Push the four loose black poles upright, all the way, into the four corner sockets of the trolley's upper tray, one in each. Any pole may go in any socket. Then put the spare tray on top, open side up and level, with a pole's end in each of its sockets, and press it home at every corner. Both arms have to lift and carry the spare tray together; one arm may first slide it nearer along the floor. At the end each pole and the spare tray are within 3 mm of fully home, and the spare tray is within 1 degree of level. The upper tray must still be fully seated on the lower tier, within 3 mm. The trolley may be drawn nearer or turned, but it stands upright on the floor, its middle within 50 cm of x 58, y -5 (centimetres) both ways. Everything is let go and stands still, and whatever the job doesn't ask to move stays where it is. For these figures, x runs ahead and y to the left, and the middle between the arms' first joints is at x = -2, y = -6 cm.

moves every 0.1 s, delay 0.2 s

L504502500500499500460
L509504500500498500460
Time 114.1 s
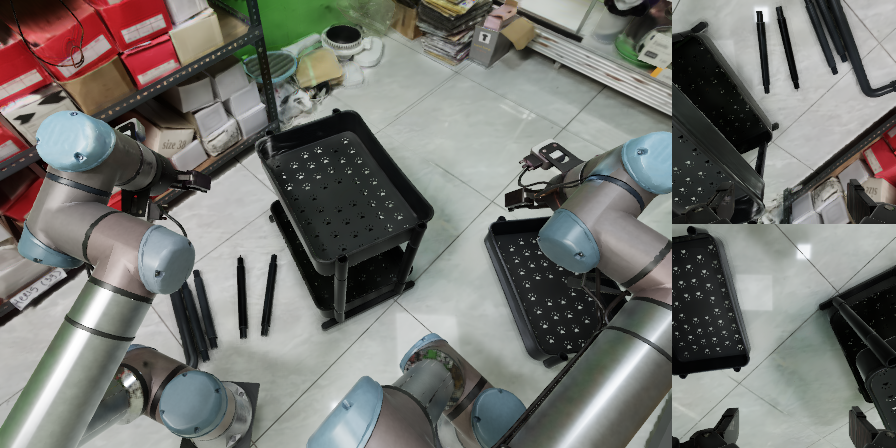C557 R600658362501589545400499504088 L422653371504587549400501506088

L521510499499495500460
L532516498499492500490
L551525497498487500469
L565532496498483500484
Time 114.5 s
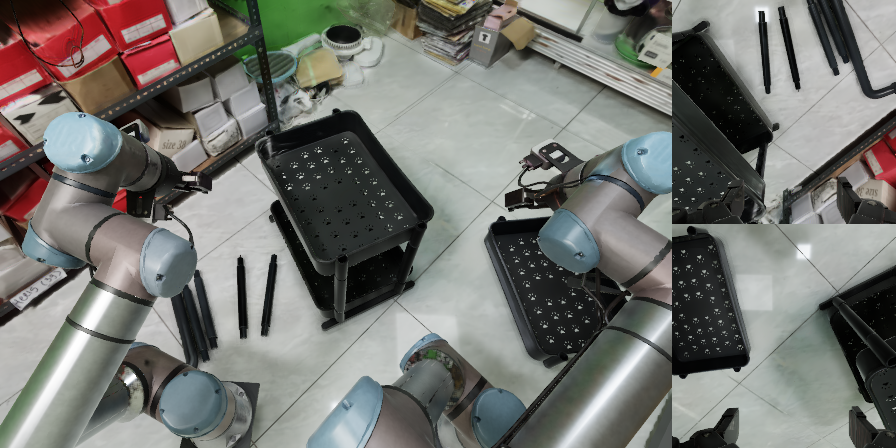C557 R600658362501589545400499504088 L423654371503587549400501505074

L580539495497480500500
L590544494497478500500
L596547494497476500500
L600549494497475500500
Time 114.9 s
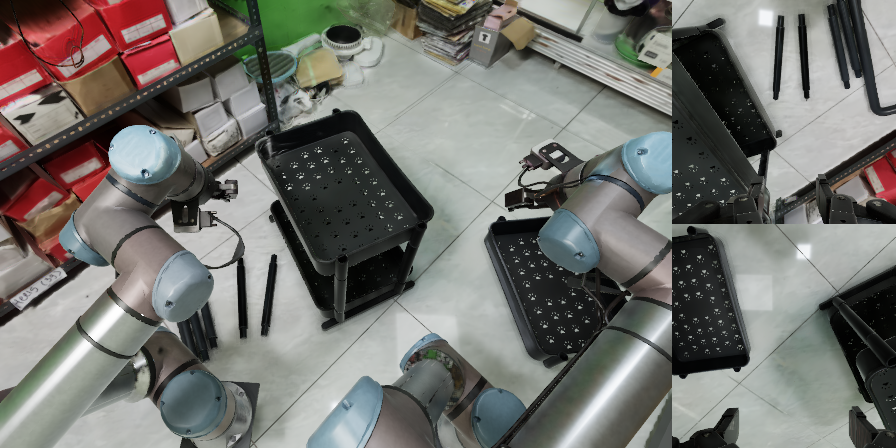C557 R600658362501589545400499504088 L438662369497589546400501491044

L596547493497476500500
L591545493498477500500
L576545497498481500500
L563546501498484500500
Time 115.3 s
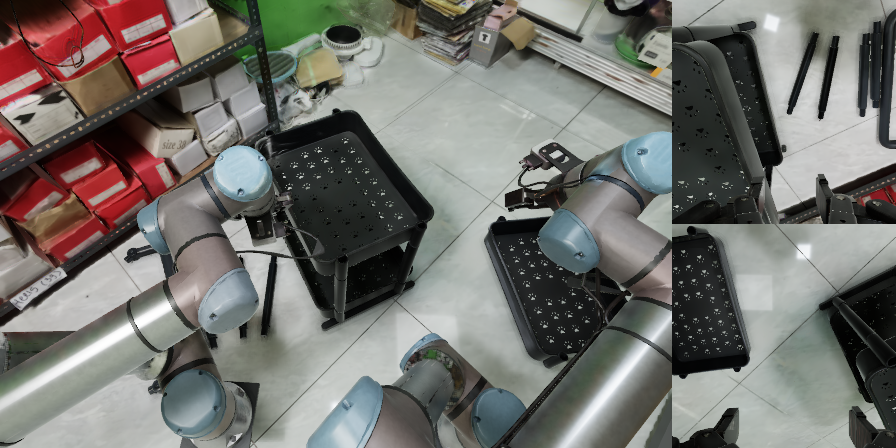C557 R600658362501589545400499504088 L462673367488590542404501471044

L543544505499488500500
L527542509499492500500
L514535509499495500500
L506527508
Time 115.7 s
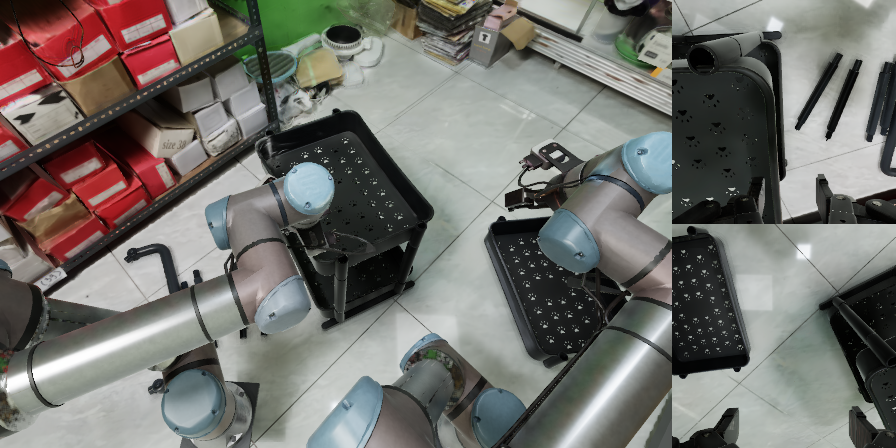C557 R600658362501589545400499504088 L477683366483591539409500459044

L502518506
L500511504
L500506502
L500503501
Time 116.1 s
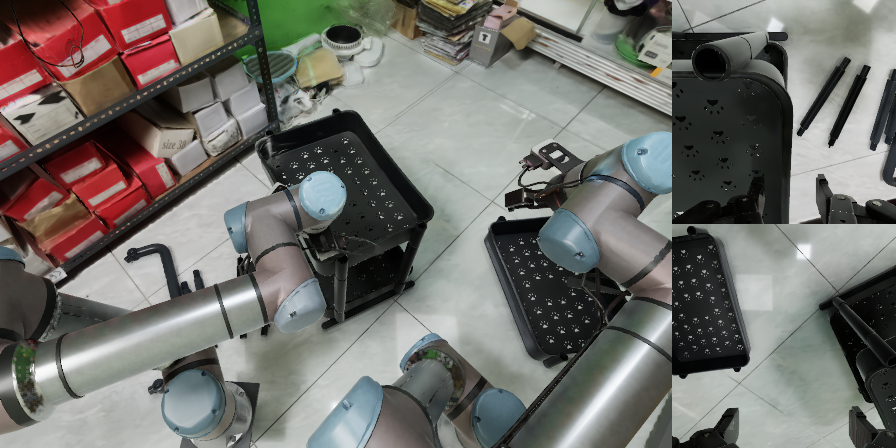C557 R600658362501589545400499504088 L480691368481591537411500455044

hold
hold
hold
hold
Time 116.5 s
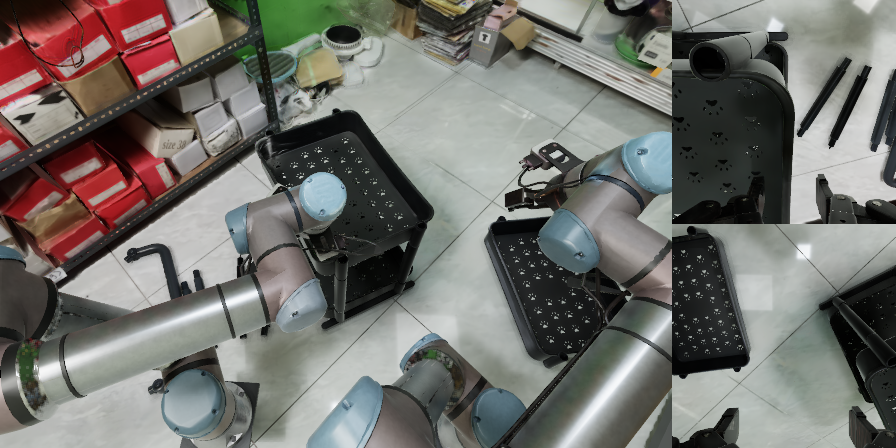C557 R600658362501589545400499504088 L480692368481591537411500455044

L499503502
L498506504
L496511506
L495515508
L495518509
L495520509
L495520509
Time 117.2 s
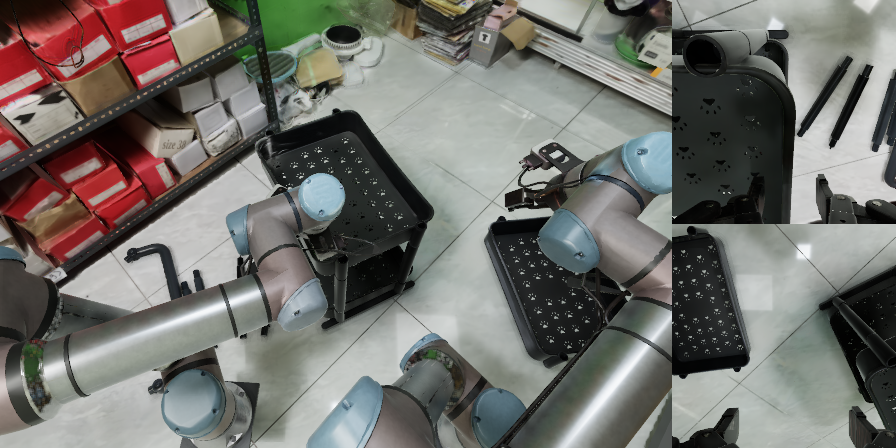C557 R600658362501589545400499504088 L479695370481591537411500455044

L495520509
L496517507
L496515506
L497510504
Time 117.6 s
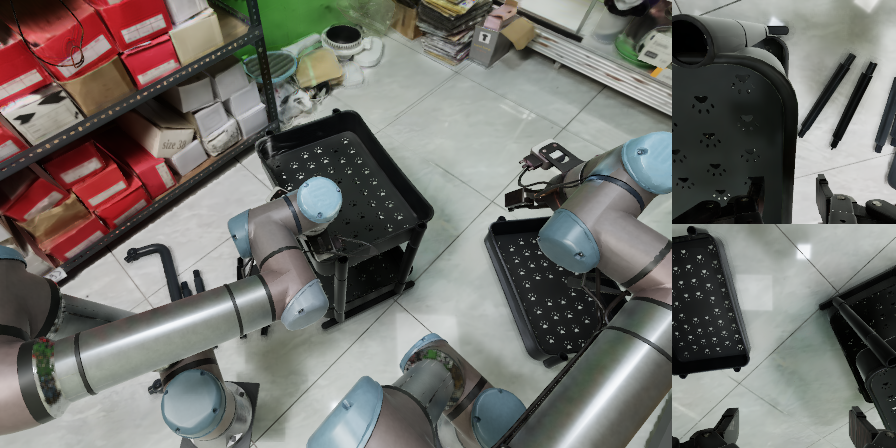C557 R600658362501589545400499504088 L478700372481591537411500455044

L498506503
L499503501
hold
hold
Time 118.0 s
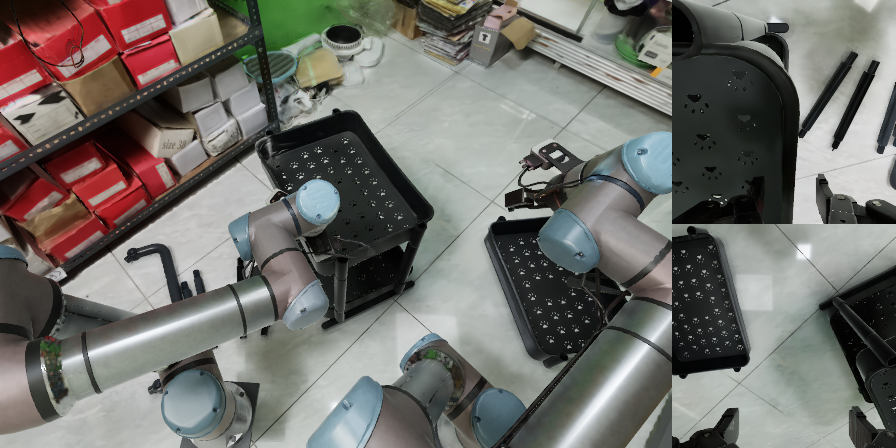C557 R600658362501589545400499504088 L478702373481591537411500455044

hold
hold
L500500500501500500460
L500500500501500500460
L500500500501500500460
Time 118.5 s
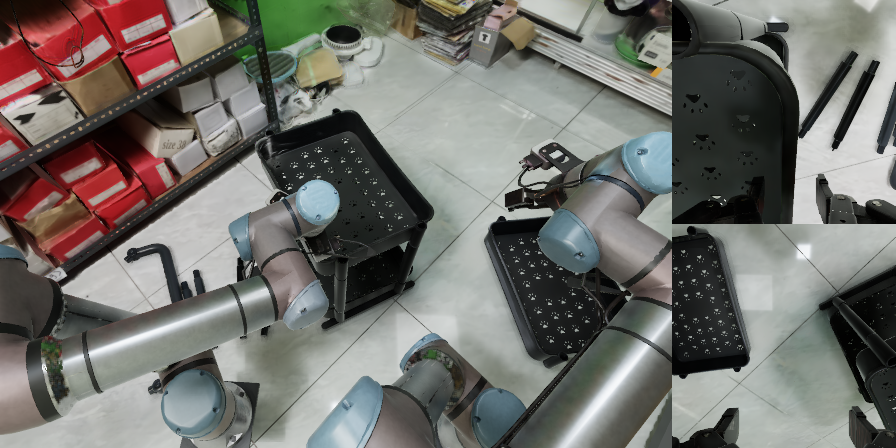C557 R600658362501589545400499504088 L477703373481591537411500455044

hold
L501499500501500500469
L501499500500500500483
L500498504500500500489
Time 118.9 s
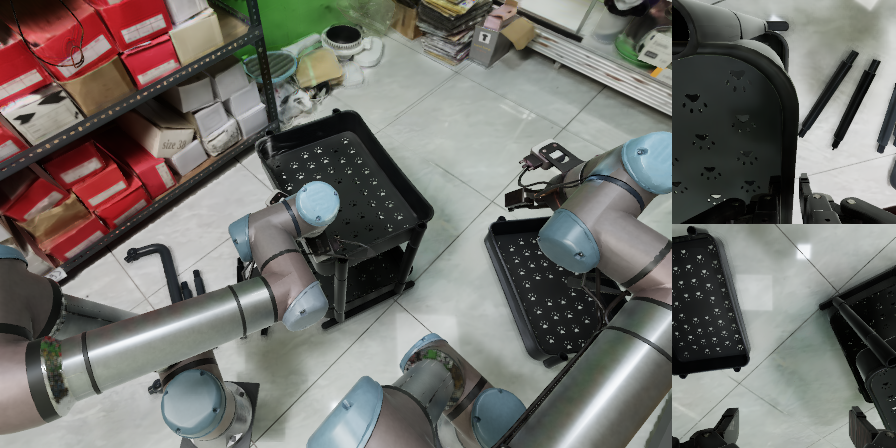C557 R600658362501589545400499504088 L477703373481591538411500455014

L499497507500500500489
L496497518500501500489
L493497528
L490498541
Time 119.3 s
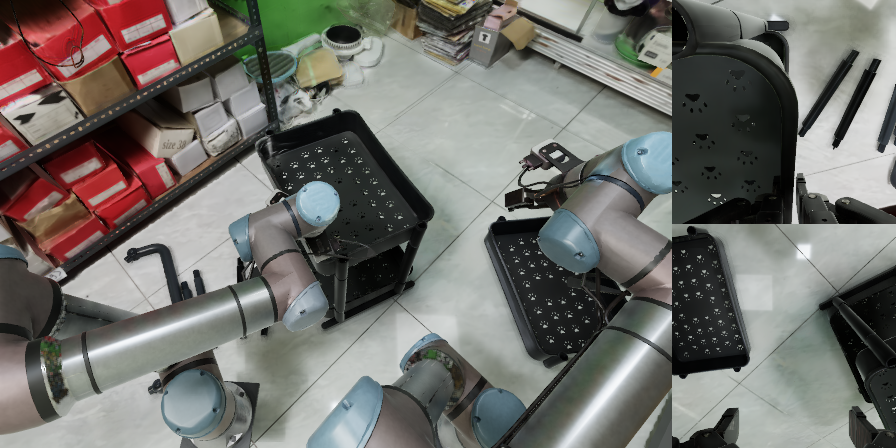C557 R600658362501589545400499504088 L477702374481590538411500455011

L488499551
L486499558
L484500563500501500490
L484500564
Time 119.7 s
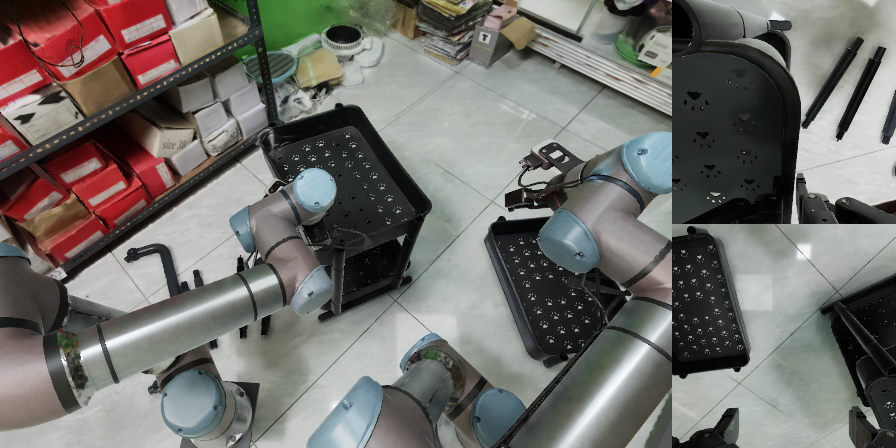C557 R600658362501589545400499504088 L476702382481590538410500456011

L483500564
L485500559500502500490
L486500555
L488501547
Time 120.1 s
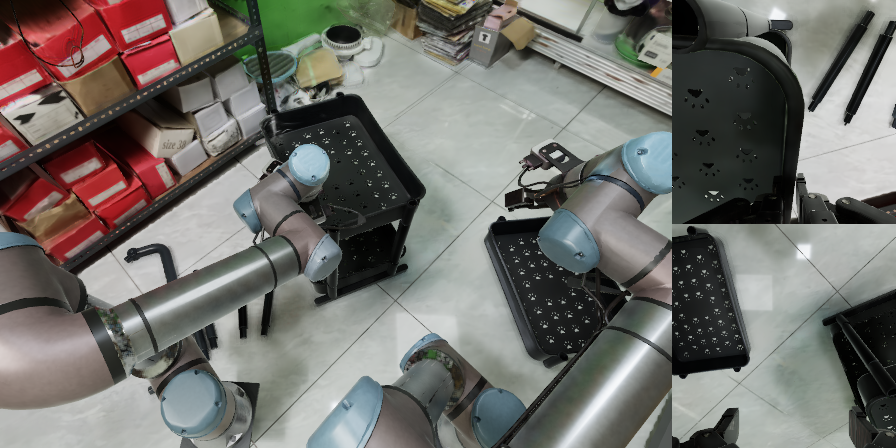C557 R600658362501589545400499504088 L473702397481590539410500457011

L489502540
L492503530
L494503522
L496503514
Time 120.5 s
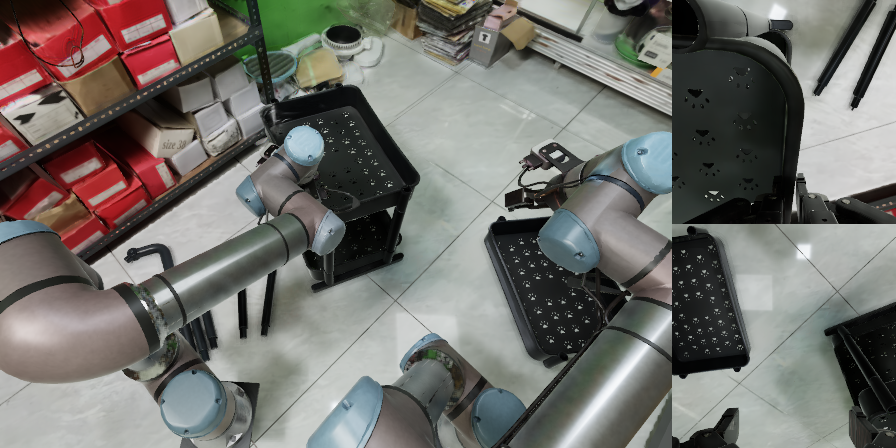C557 R600658362501589545400499504088 L471702408482590539409500458011

L497502509
L498501505
L499501503
L499501502
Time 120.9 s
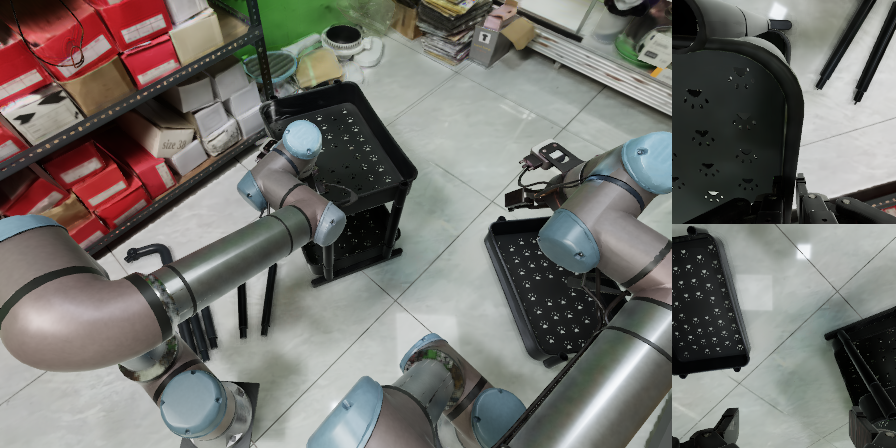C557 R600658362501589545400499504088 L470702413482590539409500458011

L499501502
hold
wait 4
L500500500500500500538
L500499500500500500538
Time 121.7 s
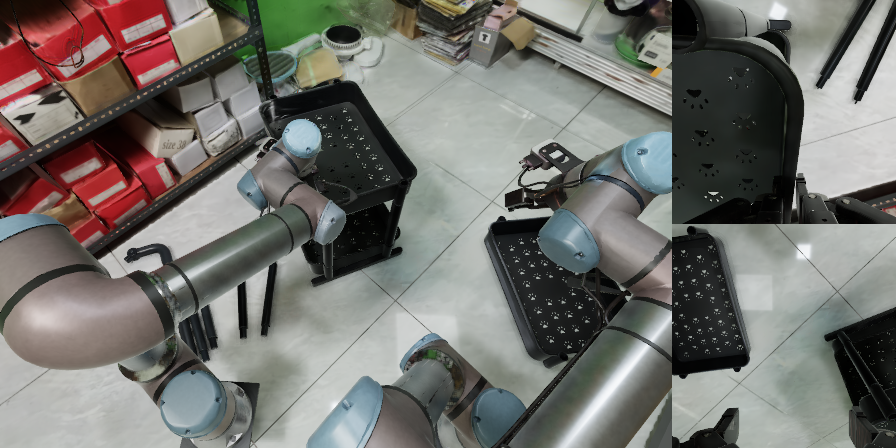C557 R600658362501589545400499504088 L469703414482590539409500458011

L500499500500500500538
L500499500500500500538
L501495497500500500528
L502490495499500500514
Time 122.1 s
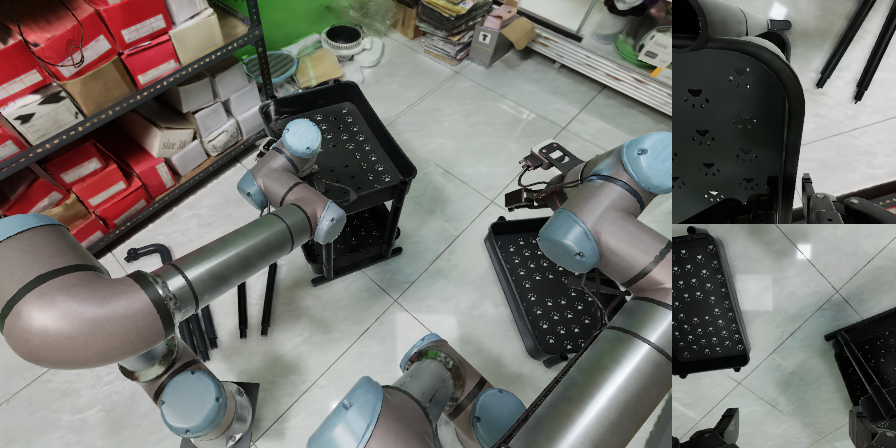C557 R600658362501589545400499504088 L470702414482590539409500458028

L505476489
L508463484
L509447472498501499500
L509434461497502499500
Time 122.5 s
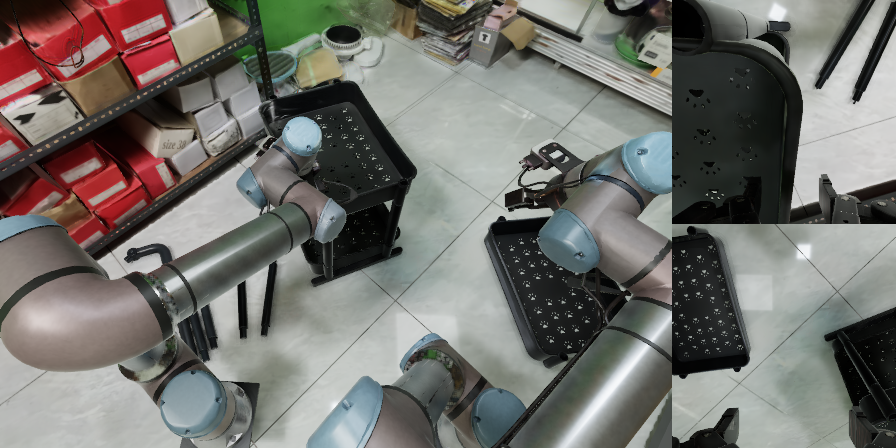C557 R600658362501589545400499504088 L470700413482591538409500458049

L491451443489504496500
L473472429481507493500
L456500420475508490500
L444521417470510489500
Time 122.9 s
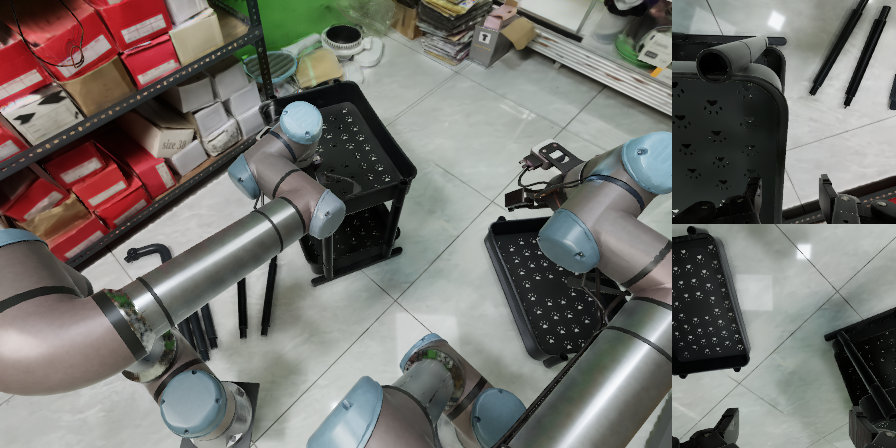C557 R600658362501589545400499504088 L471687404483592535409499459049

L439545424469510488500
L438560432469510489500
L442577450473508490500
L447588466476507491500
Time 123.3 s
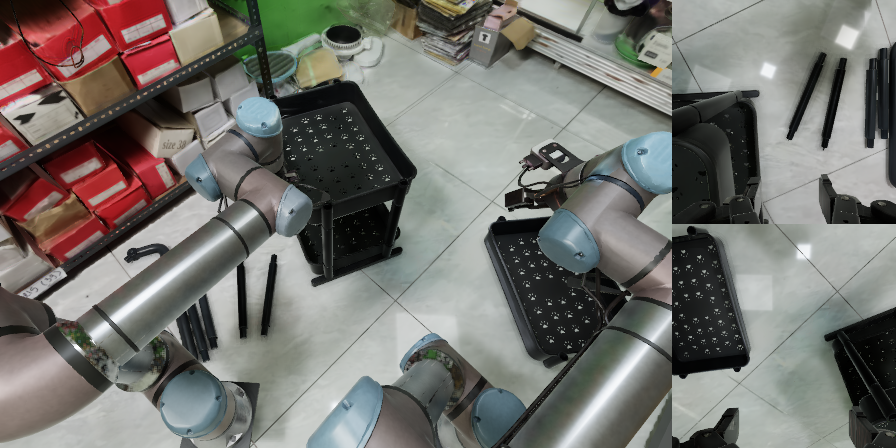C557 R600658362501589545400499504088 L457691386492599513406497467049

L452598480479505492500
L456603491482505493500
L458607497483504493500
L459608500484504494500
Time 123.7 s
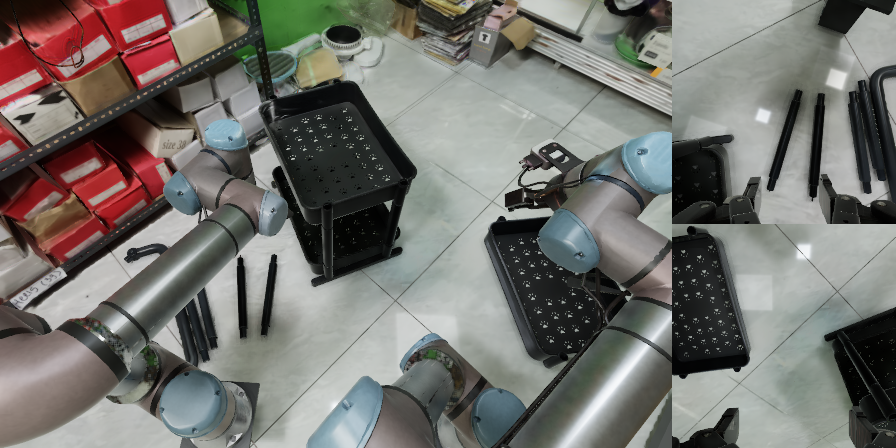C557 R600658362501589545400499504088 L444711377499600492404497473049

L459609501484504494500
L459610502485504494500
L459609502485504494500
L460609502485504495500
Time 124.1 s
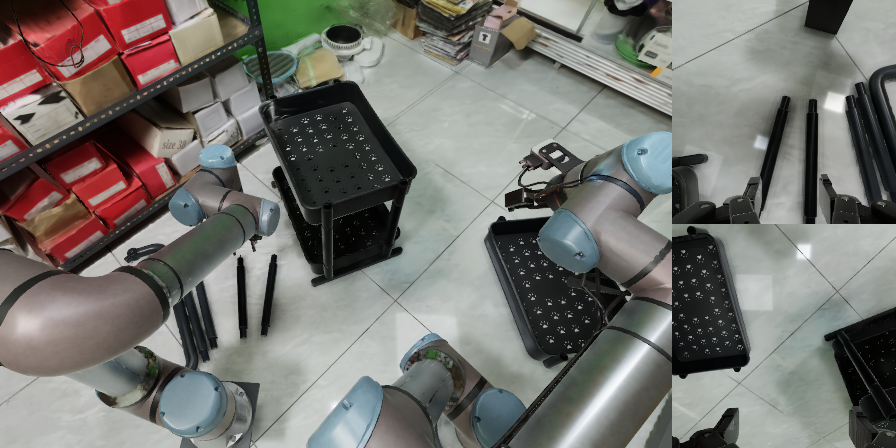C557 R600658362501589545400499504088 L434736378503598478403498477049

L462603501486504495500
L465598501487503495500
L474587496489502496500
L482579491492502497500
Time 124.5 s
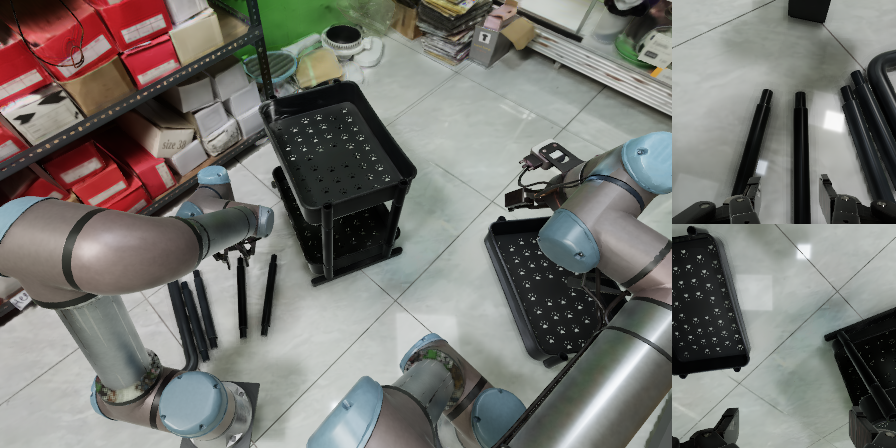C557 R600658362501589545400499504088 L424762379506594466402499480049

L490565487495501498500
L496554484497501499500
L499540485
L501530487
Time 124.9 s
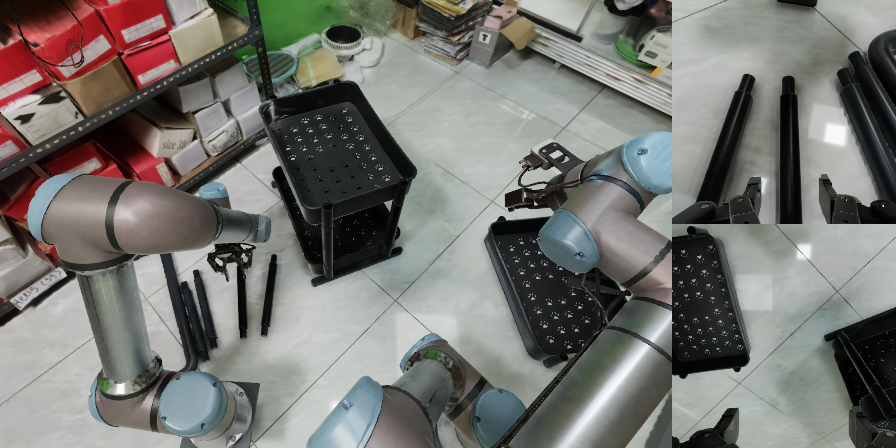C557 R600658362501589545400499504088 L419782378507591459402500482049

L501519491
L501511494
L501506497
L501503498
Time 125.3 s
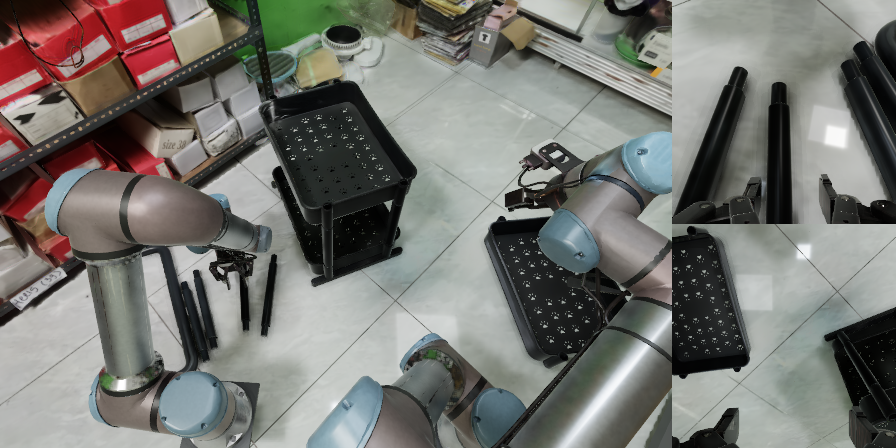C557 R600658362501589545400499504088 L419789375508590458402500482049

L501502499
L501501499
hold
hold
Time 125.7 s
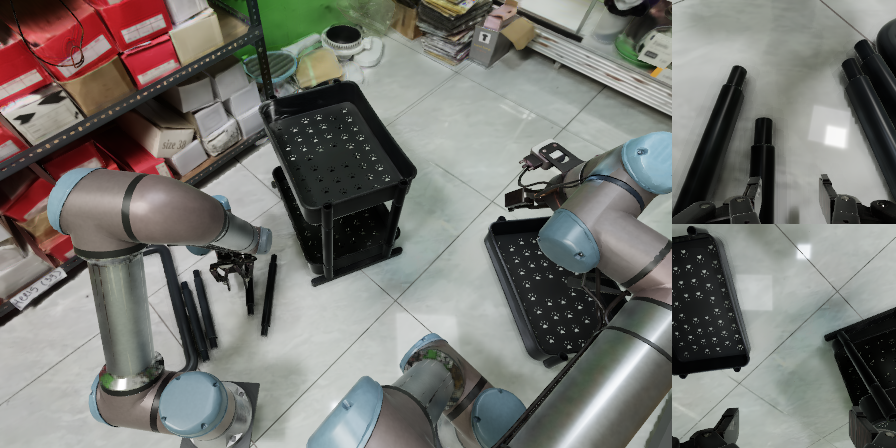C557 R600658362501589545400499504088 L419790375507590458402500482049

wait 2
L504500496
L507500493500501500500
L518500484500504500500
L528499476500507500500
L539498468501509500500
